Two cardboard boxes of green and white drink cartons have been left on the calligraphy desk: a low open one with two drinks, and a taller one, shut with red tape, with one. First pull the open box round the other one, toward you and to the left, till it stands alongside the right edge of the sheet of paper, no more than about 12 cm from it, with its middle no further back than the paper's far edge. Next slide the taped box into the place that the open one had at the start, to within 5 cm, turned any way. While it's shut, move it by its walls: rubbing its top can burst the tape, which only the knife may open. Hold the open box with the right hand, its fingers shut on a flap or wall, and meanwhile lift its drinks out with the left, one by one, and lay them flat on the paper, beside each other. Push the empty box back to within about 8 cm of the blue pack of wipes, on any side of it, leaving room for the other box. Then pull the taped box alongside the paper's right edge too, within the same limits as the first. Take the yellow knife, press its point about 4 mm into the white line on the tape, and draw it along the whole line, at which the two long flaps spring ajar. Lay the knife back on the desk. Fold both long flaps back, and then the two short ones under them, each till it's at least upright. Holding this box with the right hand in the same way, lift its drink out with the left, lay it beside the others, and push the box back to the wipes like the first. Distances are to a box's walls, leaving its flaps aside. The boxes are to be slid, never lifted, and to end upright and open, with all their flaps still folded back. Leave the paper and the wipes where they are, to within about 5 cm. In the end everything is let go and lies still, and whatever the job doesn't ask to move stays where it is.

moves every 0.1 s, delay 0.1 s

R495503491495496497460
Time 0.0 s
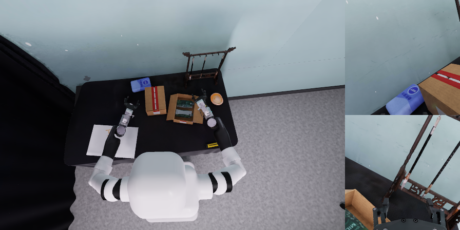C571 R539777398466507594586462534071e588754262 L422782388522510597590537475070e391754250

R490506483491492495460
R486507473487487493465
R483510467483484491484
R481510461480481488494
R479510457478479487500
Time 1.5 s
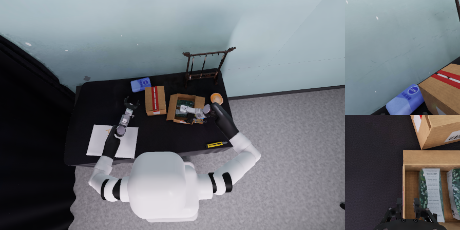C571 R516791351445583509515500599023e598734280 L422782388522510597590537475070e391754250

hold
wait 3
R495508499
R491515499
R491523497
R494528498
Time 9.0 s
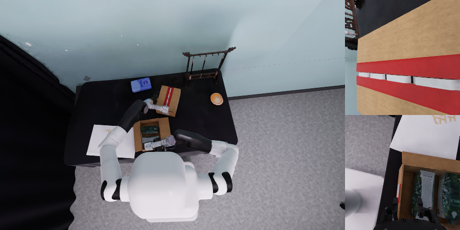C571 R466788303436577505474473593036e583745282 L471802400540570560479570432070e408738293

R542504505524489508500 L540500495500513500500
R543505504524489508500 L540500493500514500500
R543506505524489508500 L539499492500514500500
R543507505524489508500 L539499491500514500500
R539511508523489507500 L538499488500513500500
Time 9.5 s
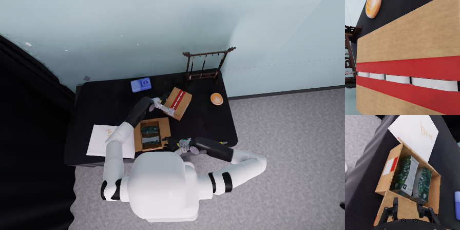C571 R484786308419554522467427560036e607730267 L491802397553570548463570439070e418735299

R535514511523489507500 L538499486500513499500
R526515515523490508500 L536500485500513499500
R520518517521491507500 L533500485500512500500
R511518517518492506500 L525500488500509500500
R506517518516492506500 L518500491500506500500
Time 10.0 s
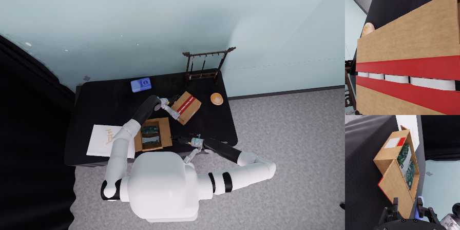C571 R495791317408530524473405517036e610726263 L507802391562569536452571448070e425734301

R502515516513493505500 L499495493500503500500
R500513515511495504500 L486489493
R499509510507497503500 L465483487496497500500
R499507507505498502500 L453479479493494501500
R499504503 L446477471489489503500
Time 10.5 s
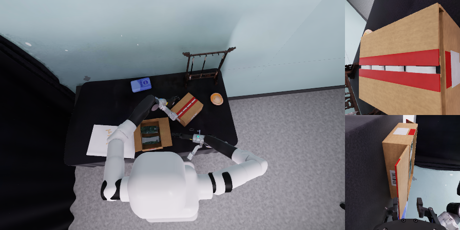C571 R495795323404519520480402496036e605733266 L497795385561572534452567443070e414733298

R499503501 L446478463485485504500
L451481456484484503500
L453485451484484503500
L460493444483485504500
L465498440483484504500
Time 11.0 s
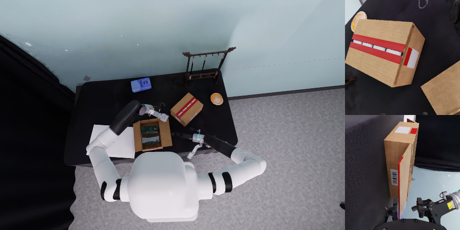C571 R495796323404518520480402496036e604734267 L472787362546585526470542414070e390731286

L469502436483484504500e467487475
L470504435483485504500e469484475
L471504439485486505500
L473505440485486505500
L479504450487489503500
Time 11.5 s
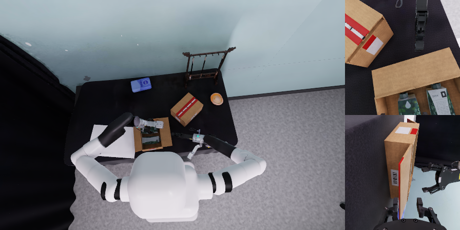C571 R495796323404518520480402496036e604735267 L458789330534594510496512401070e376726273

L483503460490492502500
L487502471493494502500e488486488
L490502477494495502500e490486492
L493500490498497501500
L498500497
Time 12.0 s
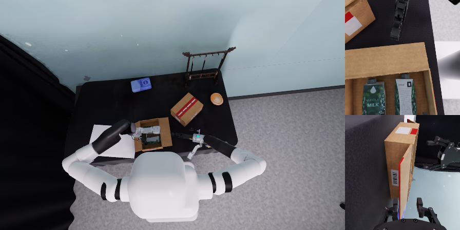C571 R495796323404518520480402496036e604735267 L452789316531595502507500400070e371722267

L499500498
L500500498
hold
hold
hold
hold
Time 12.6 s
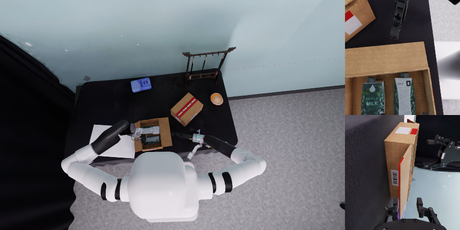C571 R495796323404518520480402496036e604735267 L452790316531595502507500400070e371721266

hold
R499500500500500500535 L502503500
R497500500500500500535 L505505500
R496499499500500500523 L508511499
R495499499500500500505 L509516500
R492499500 L507520499
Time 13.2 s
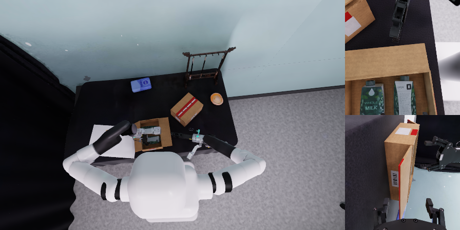C571 R494796323404519520480402496070e603735267 L455793316531595503507501400070e372723267

R490498500 L505522499
R486497500 L503521499e504505503
R484498501 L501519499e503504503
R484498501 L499515500
R485498501 L500514500
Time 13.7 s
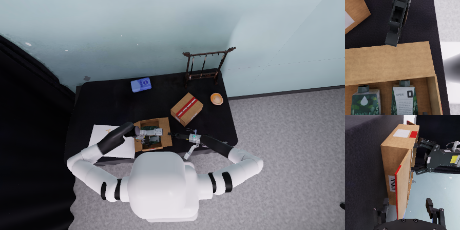C571 R488796323404519520480402496070e602738268 L456802316531595503507500400070e374727268

R488498501 L500511499
R491498501 L500508499
R495498501 L500504500
R498499501 L500502500
hold
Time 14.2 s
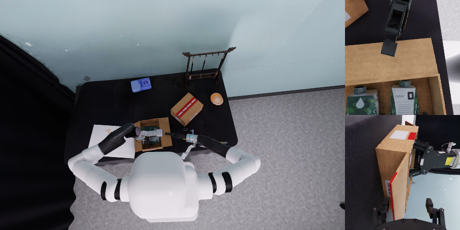C571 R484796323404519519480402496070e600739269 L456805316531595502507500400070e374728268

hold
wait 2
R500499500500500500460 L500500500500500500460
R500499500500500500460 L500500500500500500460
R500500500500500500460 L500500500500500500460
R500499500500500500462 L500500500500499500460
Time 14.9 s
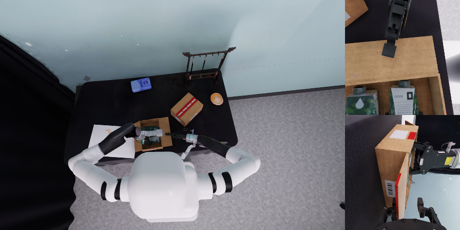C571 R484796323404519520480402496033e600739269 L456806316531595502507500400054e374728268

R500499500500500500474 L500500500500499500460
R500500500500500500491 L500500500500500500460
hold
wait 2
L500490500
L500480500
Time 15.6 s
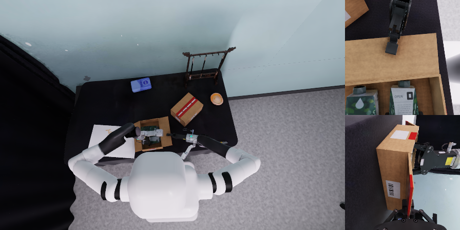C571 R484796323404519520480402496004e600739269 L456805316531595502508499400054e374727268

L501460502
L501445504
L479452507502490500490
L457466507502479500490
L440486505501472501490
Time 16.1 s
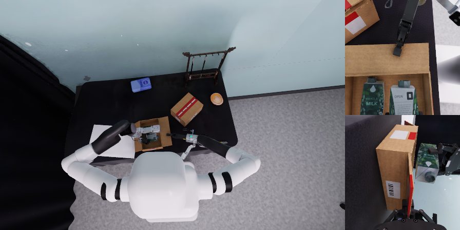C571 R484796323404519520480402496004e600739269 L448785317531595506523499403054e369717262

L434498503501470501490
L430504501500469501490
L431505500499470501490
L429505501499470502490
L428505502499469502490
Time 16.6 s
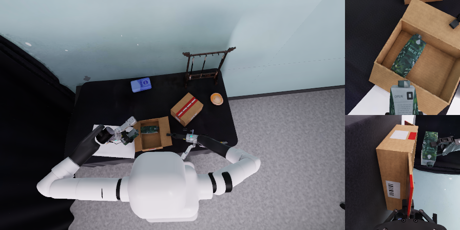C571 R484796323404519520480402496004e600739269 L415786318524595522571499430054e361699241

L428504501499469502490
L428504501499470502490
L429504502500470502490
L431503504501470502490
L447515503500477501490
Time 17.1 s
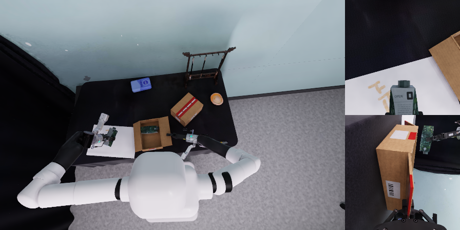C571 R484796323404519520480402496004e600739269 L380789318508595530598499479054e362684236

L461527503500484501490
L483534502500491500490
L495535500500497500490
L502527501
L501519500
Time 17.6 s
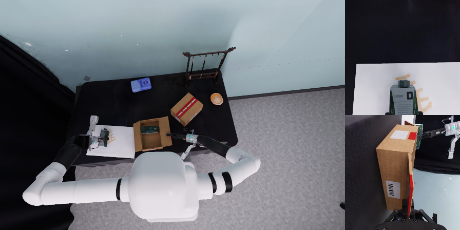C571 R484796323404519520480402496004e600739269 L369802318502595530600500493054e361689237

L501508502
L501502501
hold
hold
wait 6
L500500500500500500514
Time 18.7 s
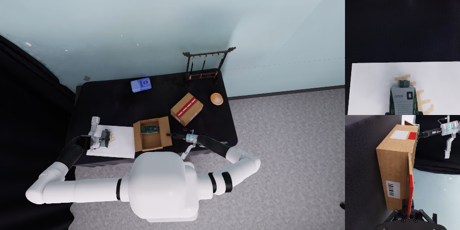C571 R484796323404519520480402496004e600739269 L370806318502595531600500493054e361693238

L500500500500500500514
L500500500500500500511
hold
hold
hold
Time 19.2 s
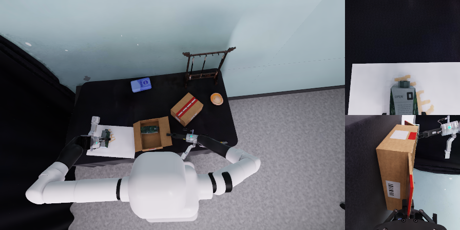C571 R484796323404519520480402496004e600739269 L370805319502595531600500493066e361691238

hold
L500490499
L500480499
L505463503501504500500
L512452505501507500500
L535465510501518500500
L556485514501529500500
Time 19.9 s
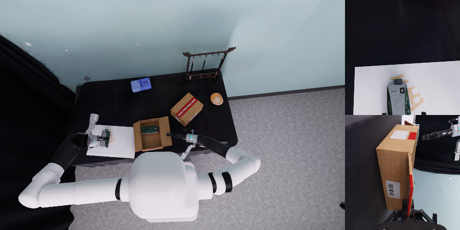C571 R484796323404519520480402496004e600739269 L376790319505595530598501480066e362688237

L568496514501532499500
L569497515501532498500
L570498515501532498500
L570497516501532498500
L571496516501532498500
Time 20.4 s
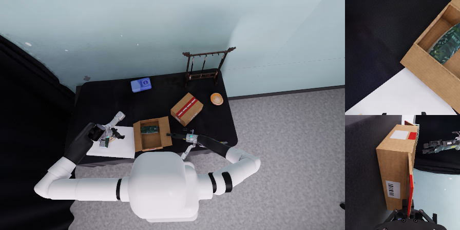C571 R484796323404519520480402496004e600739269 L409790326521596520569500427066e362705246

L570496517501532498500
L564497516501530498500
L559496515501528499500
L545497512501522500500
L535497510501516499500
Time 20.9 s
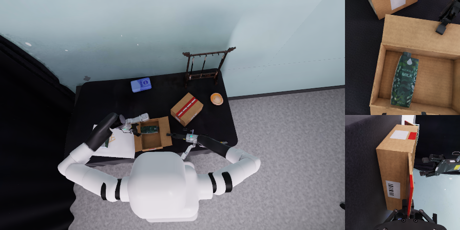C571 R484796323404519520480402496004e600739269 L440790332530595507524500403066e370720266

L527498508500513500500
L524498506500512500500
L514498505501507500500e506493515
L504499503e501492506
L498499502
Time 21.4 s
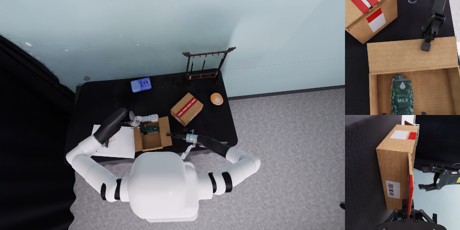C571 R484796323404519520480402496004e600739269 L449790334531595502508499400066e375721276

L498499502
L498499501
L498499501
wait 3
L506509501
L512518502
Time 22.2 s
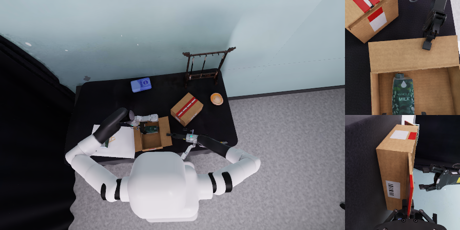C571 R484796323404519520480402496004e600739269 L449790335531595503508501400066e376721277

L512530499
L508537498
L504532497e506508503
L502524497e504504503
L500511499
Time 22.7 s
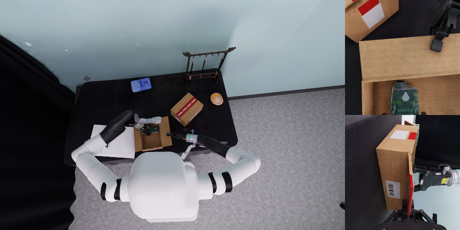C571 R484796323404519520480402496004e600739269 L452804336531595503508500400066e379725278

L501503499
L501501499
L501501499
L501501499
L501501499
L501501499
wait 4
L500500499500501500460
L500500500500501500460
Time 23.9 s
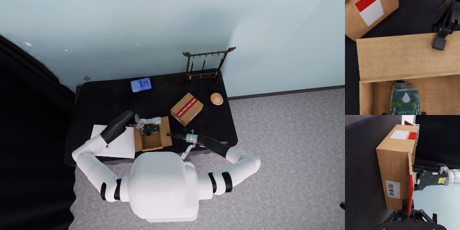C571 R484796323404519520480402496004e600739269 L453805335531595502508500400055e379725279

L500500501500500500460
L500500500500500500460
L500500500500500500460
L500500500500500500460
L500489500
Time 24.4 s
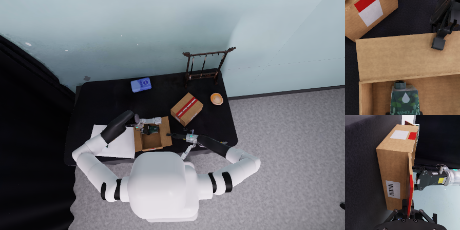C571 R484796323404519520480402496004e600739269 L453805335531595502507500400053e379724279

L500478500
L499457502
L498441504501499500490
L474452500502483500490
L451471493503468500490
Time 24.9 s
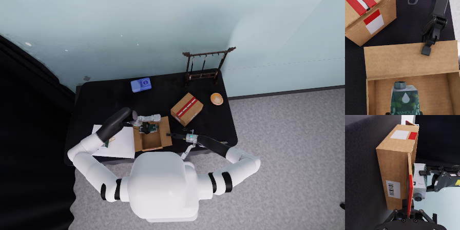C571 R484796323404519520480402496004e600739269 L450786334531595505518499402053e374718274

L435493483501460501490
L433502480500459500490e473488434
L431507477499459500490e478477437
L427507478499457502490
L423508476499454502490e487432455
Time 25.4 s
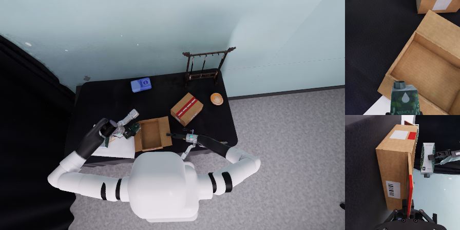C571 R484796323404519520480402496004e600739269 L420785326522594524577498436053e363708249

L415508475499450503490e493411467
L417519476499452504490e499428479
L426531478498460505490e502456492
L462538483497483504490
L491538494498496501490
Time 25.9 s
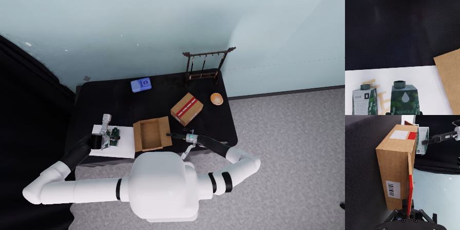C571 R484796323404519520480402496004e600739269 L390796317502595531600501492053e361689239

L501529499
L500520500
L500509502
L500503501
hold
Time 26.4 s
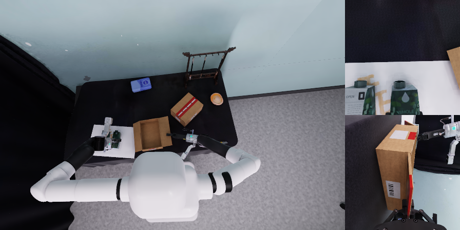C571 R484796323404519520480402496004e600739269 L391806317502595530600500493053e361697240

hold
L500499502
L500499502
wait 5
R500500500500500500540 L500500500501500500519
R500500500500500500540 L500500500500500500519
R500499500500500500540 L500500498499500500516
R500499500500500500538 L500500500500500500505
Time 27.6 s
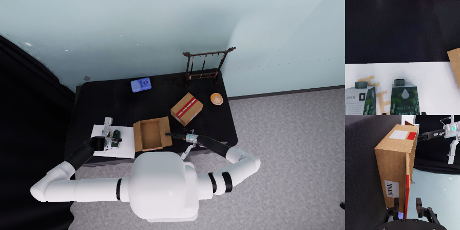C571 R484796323404519520480402496045e600739269 L391805317502595530600500493069e361697240

R500499500500500500525
R500499500500500500512
hold
hold
hold
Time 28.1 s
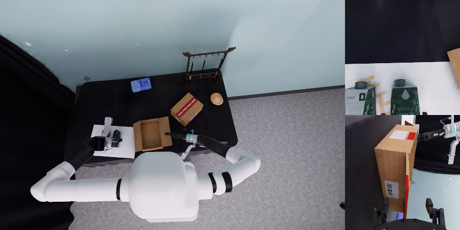C571 R484796323404519520480402496070e601738269 L391805317502595531600500493070e361695239

hold
R505499498 L500490500
R511498495 L500479500
R521498492 L508463504502500500500
R527497490499501499500 L516452506504499500500
R537498495497502497500 L538468514509498500500
R544498499495503496500 L556489521513497501500
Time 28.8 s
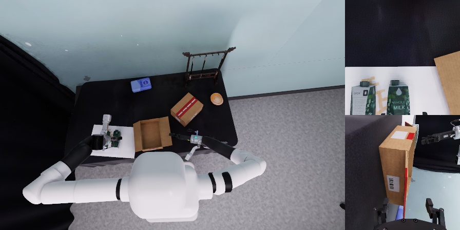C571 R495794321404520521479402498070e606732265 L396789321499593537600503496070e362695240

R548500507495505494500 L573501519513497497500
R547500512494505494500 L575501521513497497500
R546501515493506493500 L574501520513497497500
R546502519494506493500 L576501520513497496500
R545502521494506493500 L574503519512497496500
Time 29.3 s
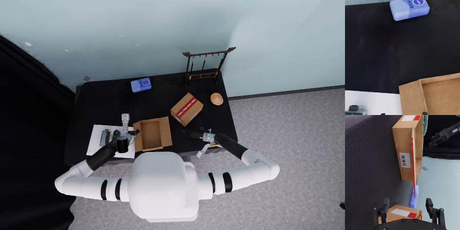C571 R518794327409533527469406511070e613720261 L430790333495581559600503504070e371729247

R544502524494506492500 L573504519512497497500
R541502527494506493500 L554527512508495498500
R540502531494506493500 L536550506504494498500
R538502533494506493500 L513548513500495499500
R536502536495506493500 L502535522498497500500e522515502
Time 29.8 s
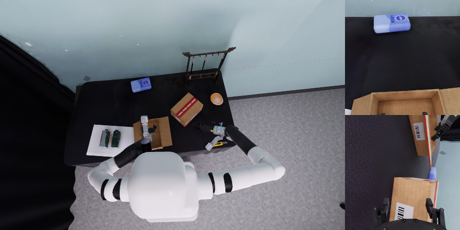C571 R539795342418548531459413527070e614716262 L452804341492572569599500513070e391753255

R533502537495506494500 L494514533e517510506
R531502537495506494500 L495506531
R531502538495506494500 L494499542
R531502538494506494500 L494498551
R526502541495506494500 L493496556
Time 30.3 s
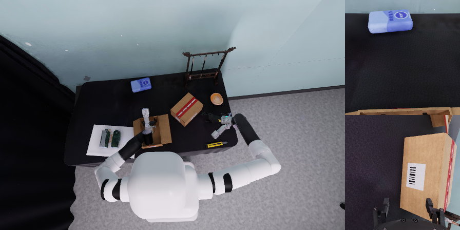C571 R556798360429562533452423542070e610719270 L449808361490572568599500514070e399755263

R521502544496505495500 L493497555
R501502544497504497500 L492497556e521495530
R485503545498503498500 L492497556e523492531
R471504539 L493497555
R467504534 L493496555
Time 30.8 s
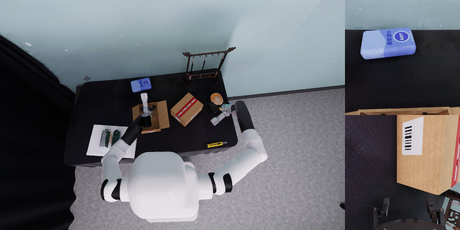C571 R558800379436568534450428549070e601725283 L446808386490572568599500514070e407752277

R469504527 L494496549501498500500
R473504523 L494497542
R479504518 L496499530
R482503515 L497498521
R487503511 L501500499
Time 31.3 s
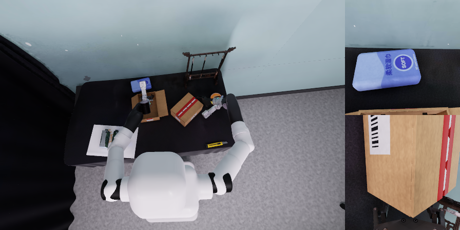C571 R545801392435568535450428549070e589728295 L442807407489572569599500516070e415746289

R489502507 L503500482
R494502503 L505504463
R497501501 L506506452
Re500495503 L501507457
R498501499e501495503 L494506466
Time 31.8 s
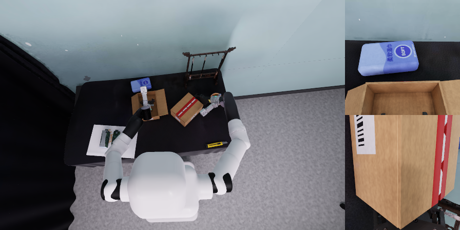C571 R541801394435567534451428549070e586728298 L445807392489571569599500515070e409750282

R502502499 L477502480
L466502489
R500502499 L456501493
L454501492
L456501492
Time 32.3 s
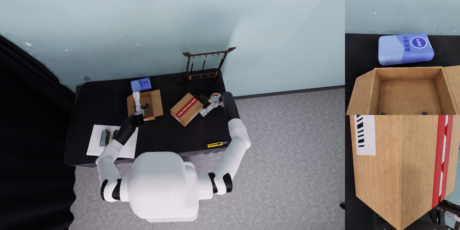C571 R542802394435568534450428549070e586728298 L429807385490571569599499515070e398750273

L458501493e480495484
L469501494e486497487
L478501495
L490501497
L496502498
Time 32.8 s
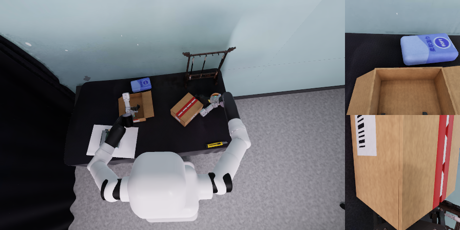C571 R542802394435568534450428549070e586727298 L415806383489571569599500516070e390747268

L500502498
L500502498
L500502498
L500502498
hold
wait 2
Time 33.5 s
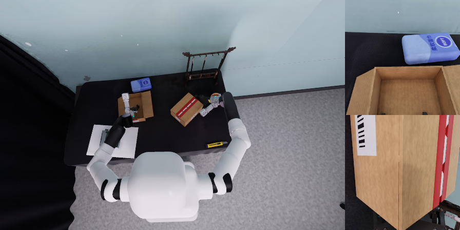C571 R542802394435568534450428549070e587727298 L415807383489572569599500516070e390747267

hold
R493500493 L501495499500500500476
R486500487 L501491499500500500476
R476501477 L503483499500500500484
R468501472499498500500 L504477498
R461502467499496500500 L506468499
